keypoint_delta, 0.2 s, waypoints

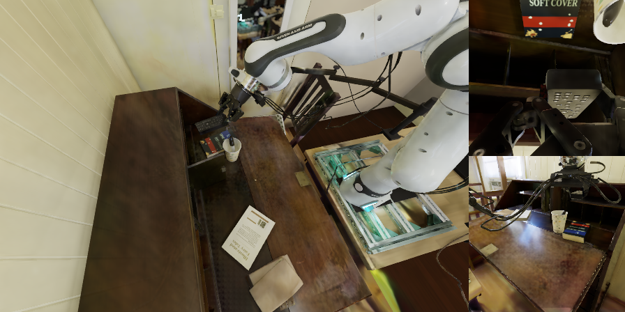R -52 533 519, -60 73 -32, 48 0 -88, 58. Camera 746, 1 85 52, 100 -1 0

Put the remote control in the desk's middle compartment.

R507432456512505489490502519
